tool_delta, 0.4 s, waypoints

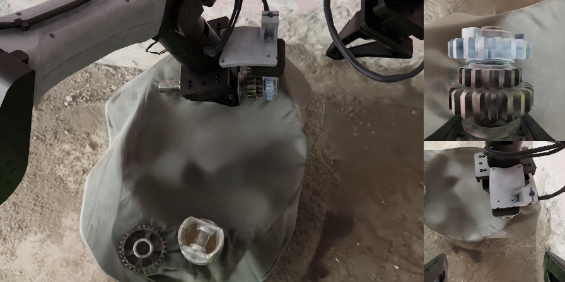R 124 482 338, -53 84 5, 13 2 99, 73. L 17 687 372, 42 91 -2, -2 -1 -100, 39. Camera 702, -2 92 39, 100 2 0

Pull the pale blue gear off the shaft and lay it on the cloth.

R500500500500500500499 L511510459494510499461
